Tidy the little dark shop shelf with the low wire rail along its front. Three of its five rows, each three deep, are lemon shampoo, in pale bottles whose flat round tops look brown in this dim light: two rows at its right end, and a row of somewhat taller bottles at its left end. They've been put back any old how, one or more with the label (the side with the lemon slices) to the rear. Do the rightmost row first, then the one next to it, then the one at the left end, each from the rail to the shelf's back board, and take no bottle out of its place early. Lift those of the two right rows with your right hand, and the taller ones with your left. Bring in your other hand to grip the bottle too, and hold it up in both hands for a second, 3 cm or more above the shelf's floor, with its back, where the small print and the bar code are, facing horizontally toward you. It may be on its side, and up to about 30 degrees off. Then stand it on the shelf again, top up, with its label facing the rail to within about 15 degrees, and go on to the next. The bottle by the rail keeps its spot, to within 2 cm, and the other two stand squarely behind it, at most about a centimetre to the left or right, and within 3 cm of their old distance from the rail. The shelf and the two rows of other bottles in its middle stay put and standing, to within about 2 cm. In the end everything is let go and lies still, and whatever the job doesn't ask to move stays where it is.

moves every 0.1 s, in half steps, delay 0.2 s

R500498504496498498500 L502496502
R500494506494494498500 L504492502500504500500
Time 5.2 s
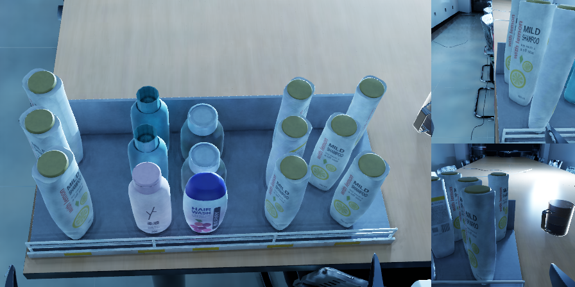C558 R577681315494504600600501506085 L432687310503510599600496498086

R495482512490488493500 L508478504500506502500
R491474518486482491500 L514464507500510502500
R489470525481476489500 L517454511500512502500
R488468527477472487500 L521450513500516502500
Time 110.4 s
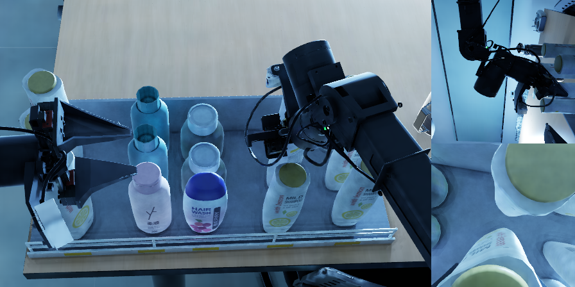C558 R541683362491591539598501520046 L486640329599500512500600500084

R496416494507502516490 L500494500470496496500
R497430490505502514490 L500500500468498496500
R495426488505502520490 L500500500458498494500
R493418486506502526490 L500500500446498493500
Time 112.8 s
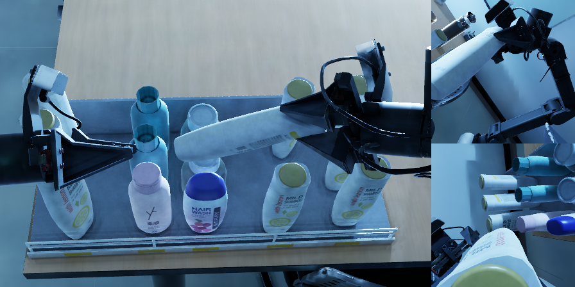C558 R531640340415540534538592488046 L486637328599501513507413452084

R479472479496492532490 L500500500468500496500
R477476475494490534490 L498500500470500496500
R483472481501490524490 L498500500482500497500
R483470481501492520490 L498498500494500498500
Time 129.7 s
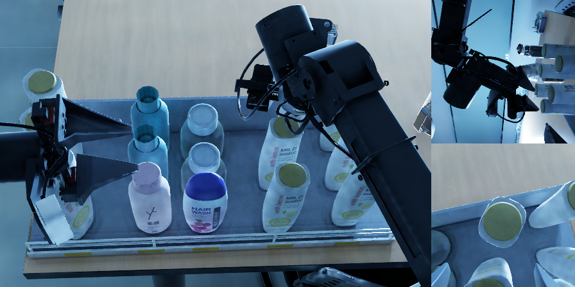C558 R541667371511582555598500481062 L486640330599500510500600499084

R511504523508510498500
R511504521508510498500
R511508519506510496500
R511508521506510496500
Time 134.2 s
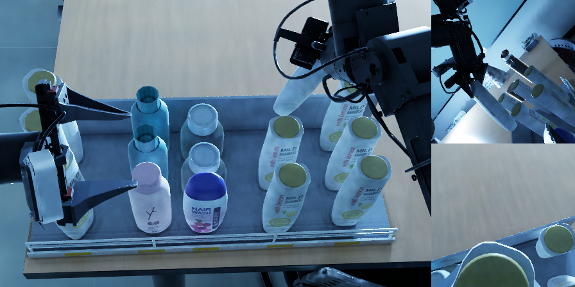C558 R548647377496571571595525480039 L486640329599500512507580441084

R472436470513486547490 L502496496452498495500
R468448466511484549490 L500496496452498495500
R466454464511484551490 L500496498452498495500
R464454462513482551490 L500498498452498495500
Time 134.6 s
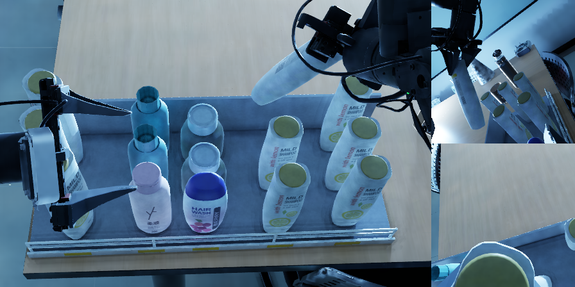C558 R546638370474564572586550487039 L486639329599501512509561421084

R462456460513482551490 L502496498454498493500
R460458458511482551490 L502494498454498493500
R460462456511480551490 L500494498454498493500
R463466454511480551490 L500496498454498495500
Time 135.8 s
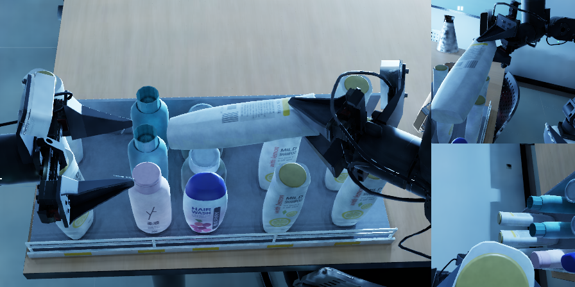C558 R533639343423522560525597496039 L486638328599501513513481403084

R485470479509490519490 L500496500492498498500
R485474479509492517490
R485476477509490519490 L502498498494500500500
R485476479509490517490
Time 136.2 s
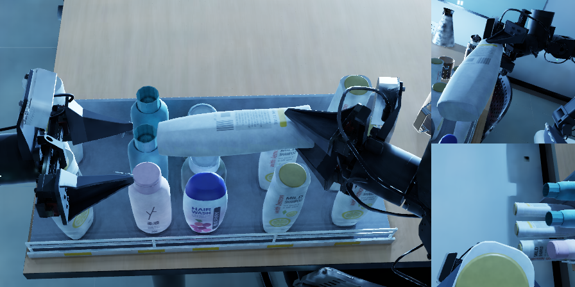C558 R531639340419512558513599497039 L486638328599501513513472405084

R489474483509492515490 L502498498496500500500
R489476483509494513490
R491478483509494515490
R491478485509494513490
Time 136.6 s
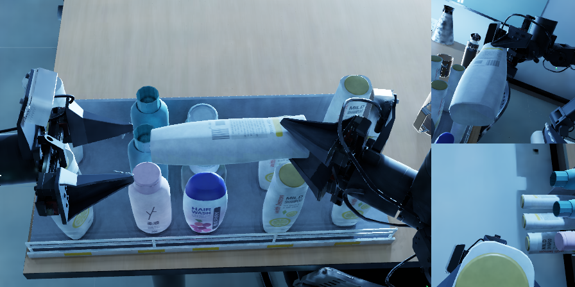C558 R530640337417507555506600496039 L486638328599501513513469406084

R494474492510496509490
R496472494510496505490
R496474494510496505490
R496474494510496505490
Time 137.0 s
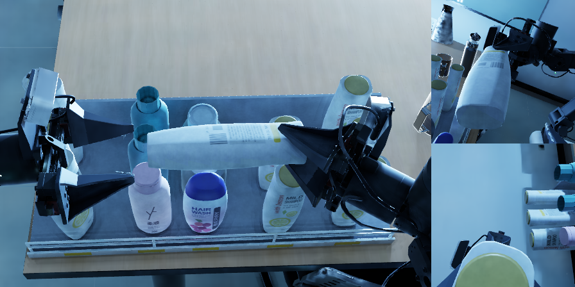C558 R529641335416504554501600496039 L486638328599501513512468406084

R496474496510498505490
R498480496508498502490
R498488498
R500492500
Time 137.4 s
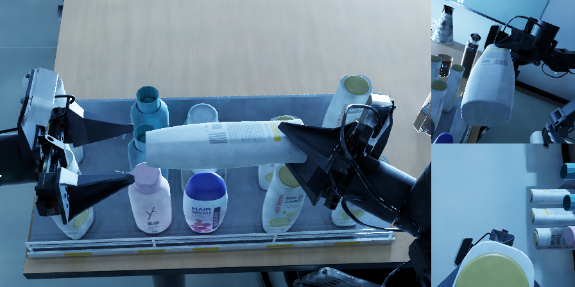C558 R529639335416501554500600498039 L486638328599501513513468406084

R500494500
R500496500
hold
hold
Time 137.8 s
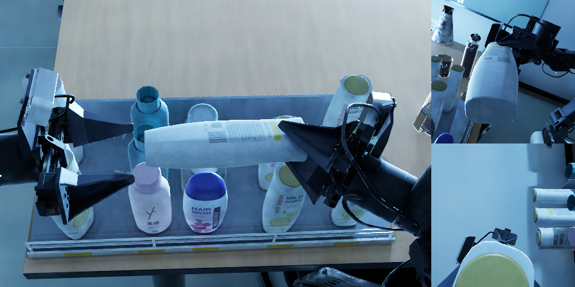C558 R528637335415500553500600500039 L486638328599501513513469406084

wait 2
L510498503
L520498503
L544498509
L559500513498502502500
L565502514
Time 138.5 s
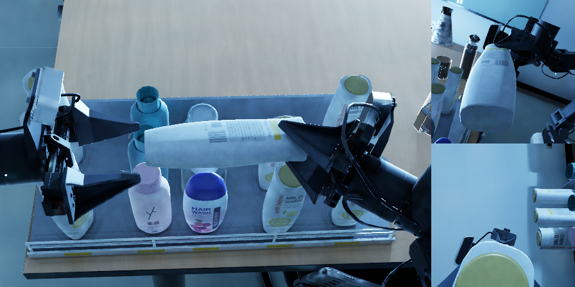C558 R528637335415500553500600500039 L489637327599501512512470406084

L561504512
L540506508
L526504507
L522502507
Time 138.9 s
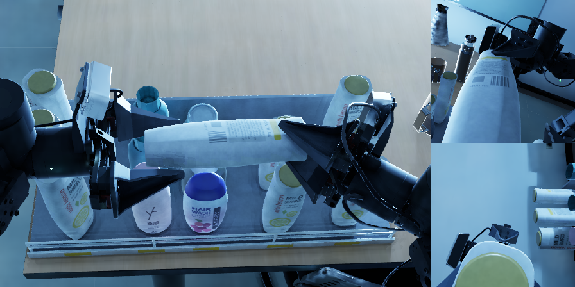C558 R528637335415500553500600500039 L500637329599502511511469406084

L516502507500500500460
L506502504500500500460
L500502504500500500460
L500502502500500500460
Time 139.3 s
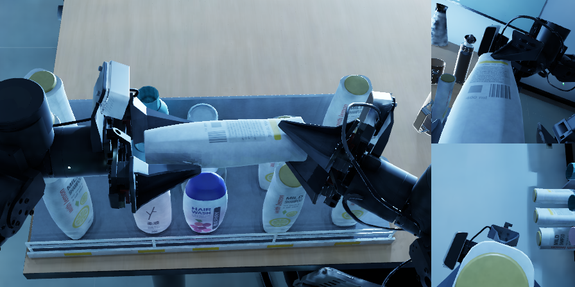C558 R528637335415500553500600500039 L504637330599502511512469406063

L500502500500500500460
L500502500500500500460
L500502500500500500460
R502510502500500500540
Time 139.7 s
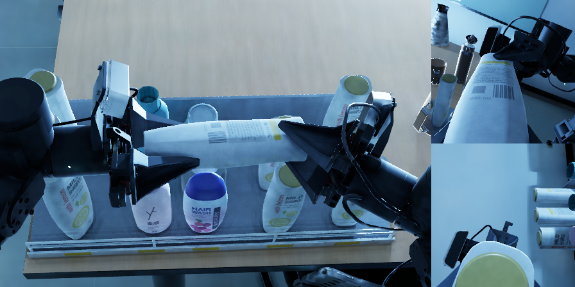C558 R528637334415500553500600500039 L504637330599502512512469406051

R502520502500500500540
R500524502498500500537 L500502500536500504490
R498536502494498498518 L500494500574502508490
R496534502492494498500 L500488498611502512490
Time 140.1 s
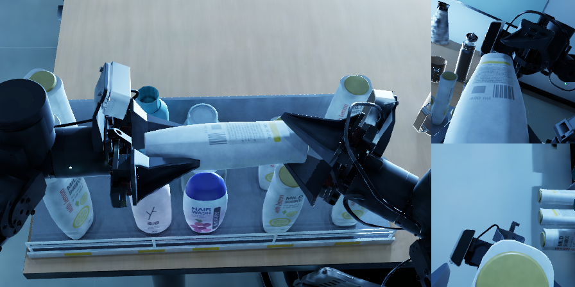C558 R528636334415497553498600503070 L504639330599503512512470405051

R494532502492492498500 L500488498629502513490
R490530501492490498500 L500486498639502514490
R490526501492488498500 L498484496641502514490
R490524501492488498500 L498484496641502514490
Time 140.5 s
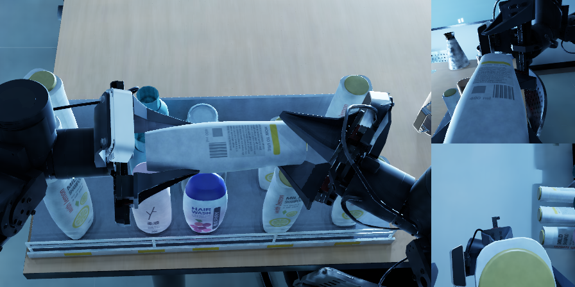C558 R527637334414496550498600503080 L504640331599504512511530405051

R492518500492490500500 L498484494641502514490
R494516500492492500500 L500486494630502511490
R496514500492494498500 L500486494620502511490
R498516502494496498460 L498482496578502506490
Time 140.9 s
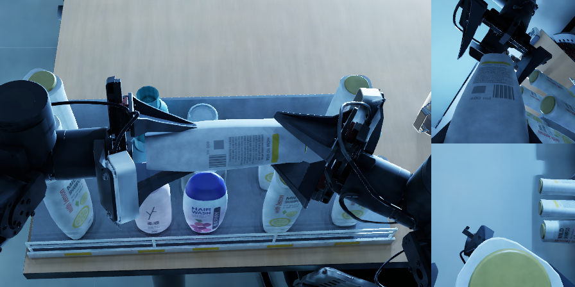C558 R526637334411496546497600503080 L504639331599504513504586449051

R500522502492498498460 L498482496540502502490
R500524502492498498460 L498486496514502499490
R500518500494498498460 L500494496
R500516500496498498460
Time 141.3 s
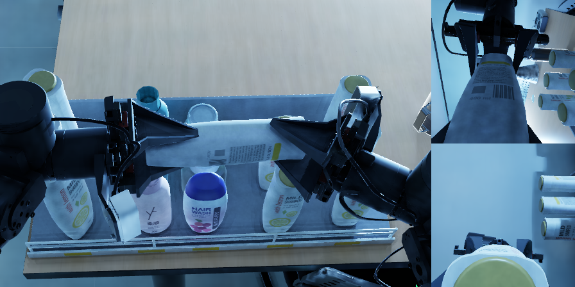C558 R526637334410497544497600501047 L504638330599502512498600498051

R500516502496498498460
R500514502496498498460
R500508500
R500504500
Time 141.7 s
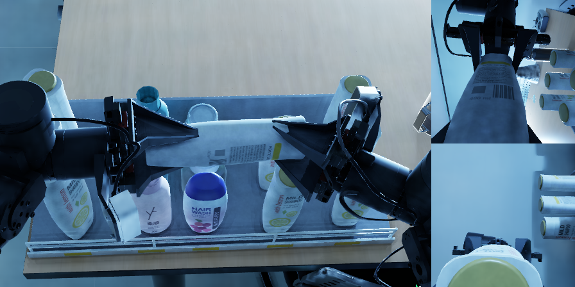C558 R526637334410497544497600501043 L505638330599502512498600498051

R500500500
R500498500
hold
hold
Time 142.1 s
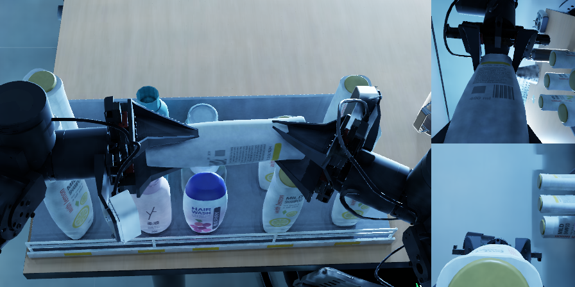C558 R526637334410497543497600500043 L505638330599502512498600498051

hold
hold
hold
hold
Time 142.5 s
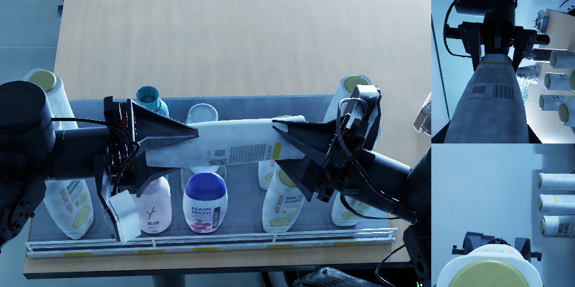C558 R526637334410498543498600500043 L504638330599502512499600498051

hold
hold
R500508502498502500538 L500498500
R500516502498502500538 L500496500
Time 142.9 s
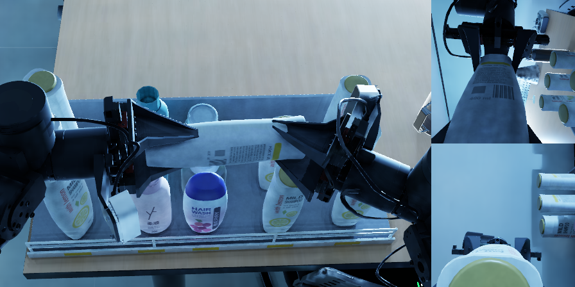C558 R526637334410498543498600500043 L505638330599502512499600498051

R502520502500502500533 L500496500462498496490
R502518500502500500514 L500496502422498492490
R502506500504502500500 L500496504389498488490
R500502498 L500496504373498485490
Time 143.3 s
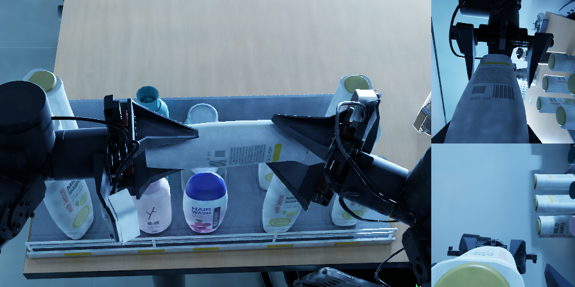C558 R526640334410499544498600498079 L505638330599502511499599488051

R502502498502504502500 L500498504363498484490
R504502498502506502500 L500500504361498484490
R506500498502508502500 L500500504361498484490
R506498498502508500500 L500500504361498484490
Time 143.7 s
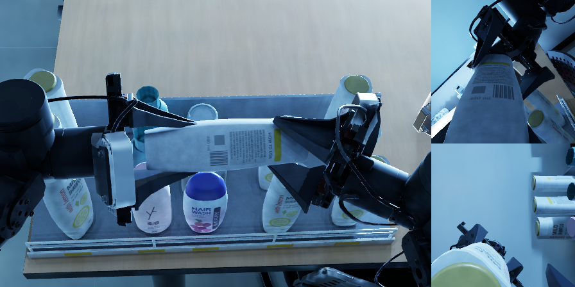C558 R526640334411499546498600498080 L505637329599502511507565424051

R504500496502508500500 L500500506361498484490
R504504496502508500500 L500498506361498484490
R504506498500508500500 L500498506363498484490
R504506498500506502500 L500496504363498484490
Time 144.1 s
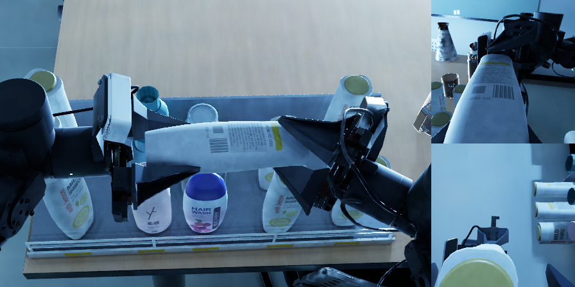C558 R528640334414498550497600499080 L505637329599503511511487401051

R502500498500506500500 L500498506363498484490
R502492498 L498498506363498484490
R502484498 L498498506373498485490
R500482498504502500500 L500498504383498487490
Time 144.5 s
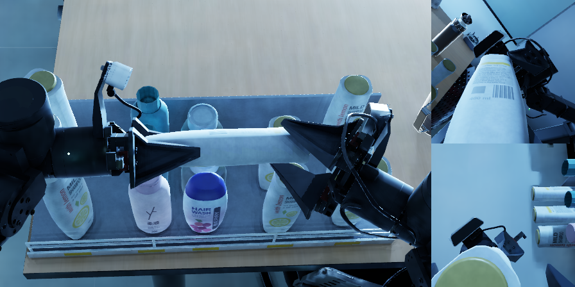C558 R529640334416498554497600497080 L505637329599503510508418443051

R500490500 L500500504426498492490
R500496500 L500502504464498496490
L500500504488498497490
hold
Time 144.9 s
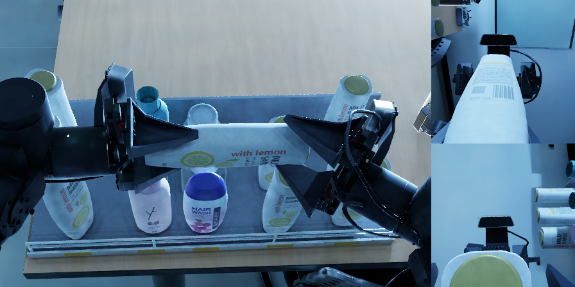C558 R529638333416498555496600498080 L504637329599502510503400498051

hold
hold
hold
hold
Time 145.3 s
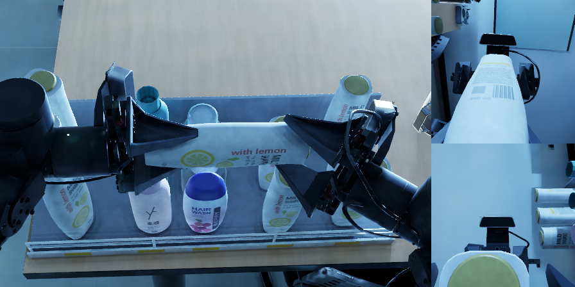C558 R529638333416498555496600498080 L504637329599502510502400500051

hold
hold
hold
hold
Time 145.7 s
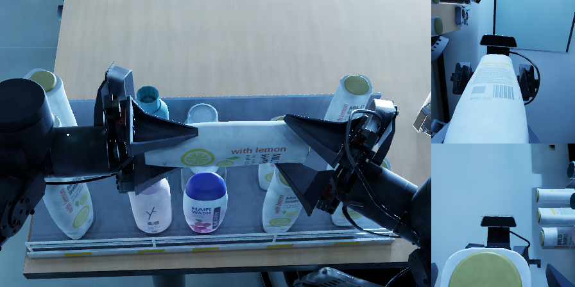C558 R529638333416497555496600499080 L504637330599502511502400501051

hold
R500500500500500500460
R500500500500500500460
R500500500500500500460
R500500500500500500460
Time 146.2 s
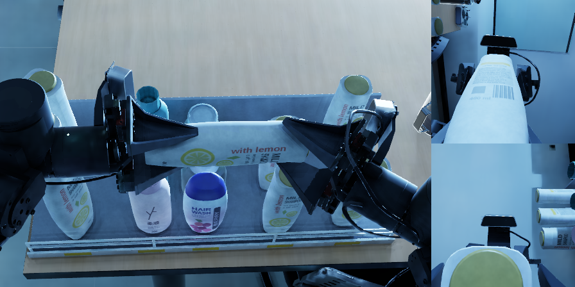C558 R529638333416497555496600499058 L504637330599502511502400501051

R500502500498500500460
R500502500498500500460
R500502500498500500461
R500498500 L498504500500500500535
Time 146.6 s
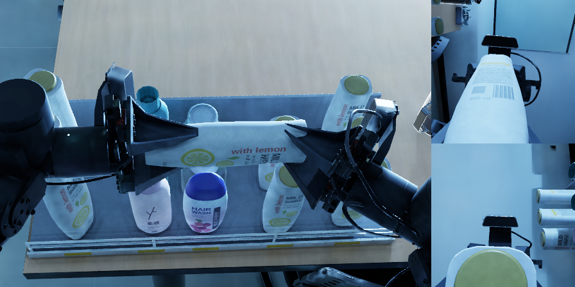C558 R529637333416497555496600500041 L504637330599502511502400502051

R500494498502500502490 L496508500500500500535
R500488498 L484516499500500500530
R500472498510500505490 L472528496496500502510
R502466502512500499490 L450526493494502504500
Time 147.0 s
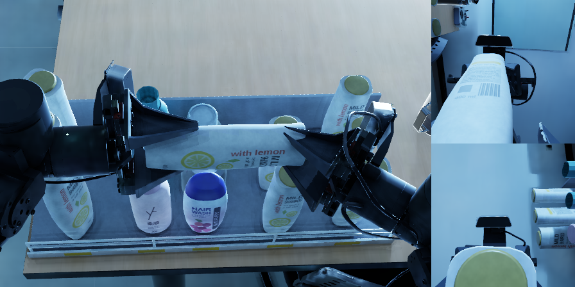C558 R529640333417499555497600497041 L504636330599500511501400499079

R504464508514500495490 L436518490494502504500
R507466520515502487490 L427514488494502504500
R508468529513502479490 L429518486492502504500
R512470539514504469490 L450528491497498518500
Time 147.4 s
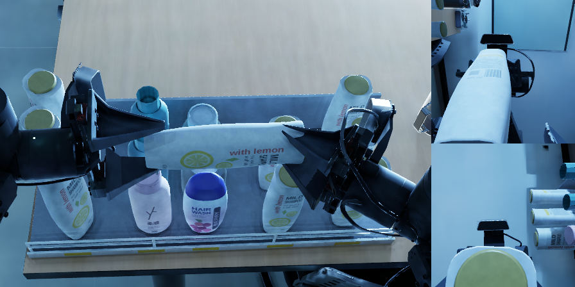C558 R529639335416502555501600498041 L494637329599500512501400497084

R515472545516504463490 L474534497502492530500
R515476549516504461490 L486540499506490540500
R515478549514504461490 L484542503510488543500
R515478549514504459490 L478544503510490543500
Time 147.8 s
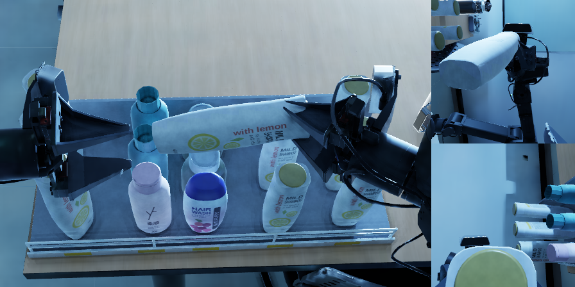C558 R531637343420517557521598501041 L485638329598510516512401492084

R515476547516502459490 L476546503508492543500
R513476549516502459490 L472544502507494545500
R511476547516502461490 L472542500509496545500
R513478549516502461490 L468542500509498545500
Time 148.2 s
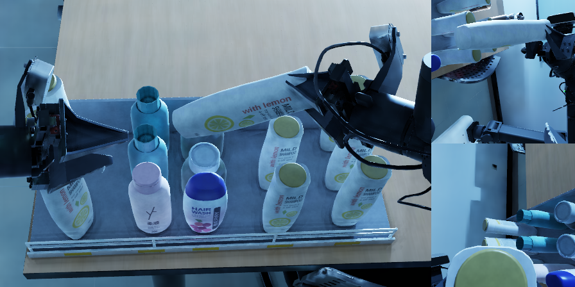C558 R534637353429536560547588504041 L481641330591532525537409483084

R511478547514500461490 L468542500509498545500
R509482547514500461490 L466542498507500545500
R509486547514502461490 L464542498507500545500
R507492546514502463490 L464544496508502543500
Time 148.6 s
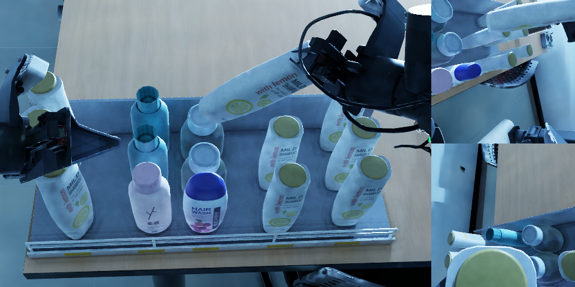C558 R537637362442551564570571506041 L475645332580551533560424473084

R505496546514500463490 L462544496507502545500
R505506546512500461490 L462544496507502545500
R503514546512500461490 L462544498509502545500
R500530540508502462490 L460544496509504545500
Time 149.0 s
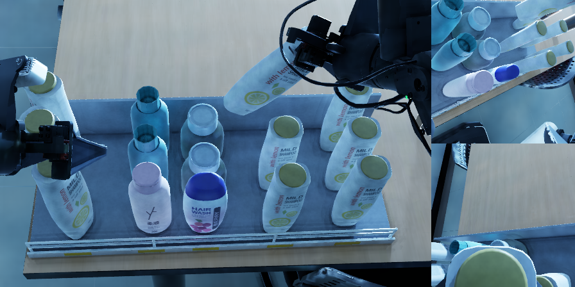C558 R538640370456562566585553507041 L470649334566564539575442467084

R498538538508502464490 L458542496509504545500
R494540534506500468490 L458542496507504545500
R494540534506500472490 L458542496507504545500
R494540530505500476490 L462538496508504539500
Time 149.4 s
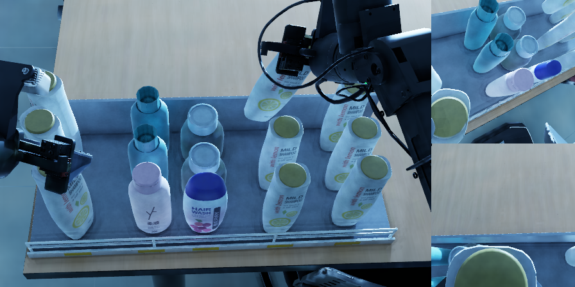C558 R539652377476572565596526507041 L462654336546575547587471461084

R494540528507502478490 L466536496506502534500
R492542528507502482490 L476530495503502526500
R492544530507502486490 L482526493499502520500
R493540526507502490490 L490522491495502512500
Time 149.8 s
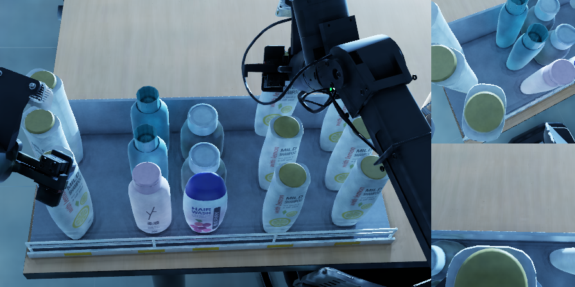C558 R537665380488578562599509508041 L455657337530579554591495458084

R497530524508502492490 L495520490492502508500
R499508520510502497490 L499518488492502504500
R499500518512502501490 L499518486490500503500
R499500516512502503490 L499518486490500503500
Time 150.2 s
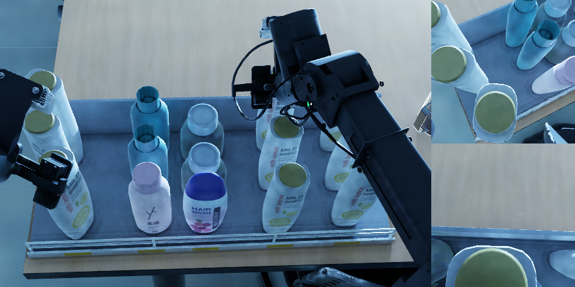C558 R536677382494580559600501509041 L454658337525579556591501458084

R499498514512502503490 L499518486490500503500
R499488512512502503490 L497516490492500502500
R501492510510502501490 L498512494
R499498510508502500490 L500508496
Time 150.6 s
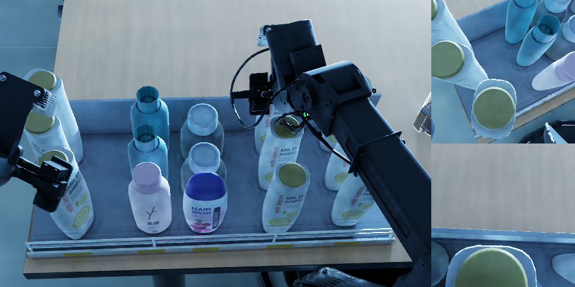C558 R536681383494579561600501509041 L454659336525580554591501458084

R502502508506502500490 L500504498
R502506506
R502506500498502500523
R502506494494502500523
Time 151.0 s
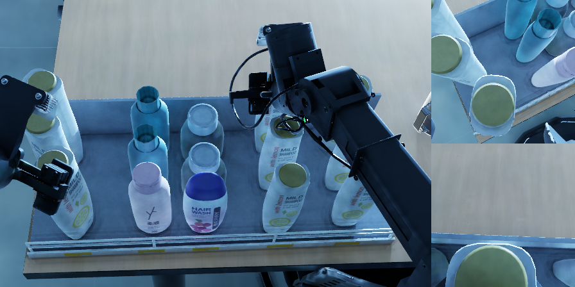C558 R536681384494577563600501509041 L454660336524581553591500457084

R502508492492502500520
R502504496
hold
hold
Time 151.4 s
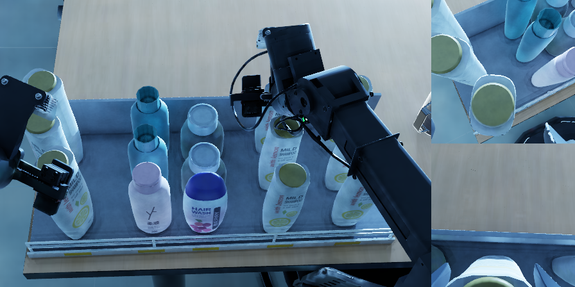C558 R536683383495579561600500509062 L454660336524581553591500457084

hold
hold
hold
hold
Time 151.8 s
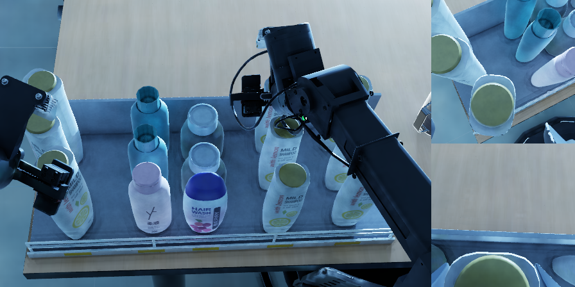C558 R536682383495579561600500508062 L454660336525581552590500457084

hold
hold
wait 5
R500490500 L504504506500500500482
R500480498 L505508512500498500482
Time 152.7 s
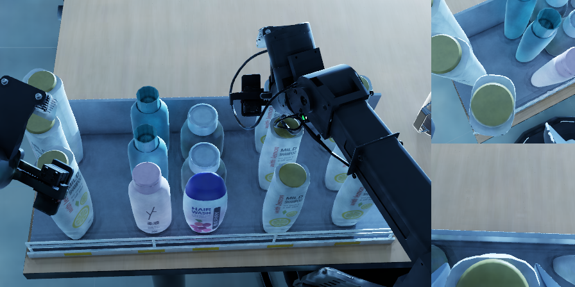C558 R536682383495579561600500508062 L454660336525581552590500457084

R500458492 L509524519502496500489
R501444486 L511536525504494500500
R503440476 L509546523504494500500
R504448464 L505550520504496500500
